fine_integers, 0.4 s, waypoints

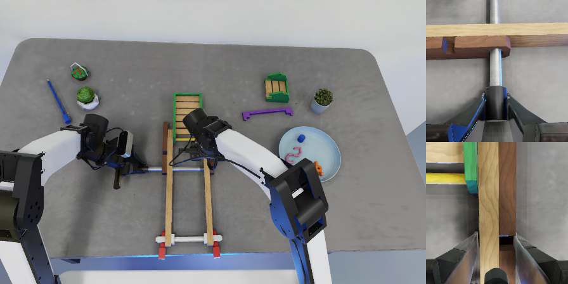R 407 -51 15, 26 -2 -96, 3 -100 3, 32. L 359 143 17, 1 -70 -72, -100 -2 1, 20. Camera 3 -1 842, 48 -7 -88, -1 -100 8
40700,-5145,1507,30906,529,4159,3232,35910,14293,1689,17933,-17415,7149,1987

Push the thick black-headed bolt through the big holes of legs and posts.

40466,-4575,1611,31197,592,4067,3173,35847,13237,1558,17719,-17439,7171,0
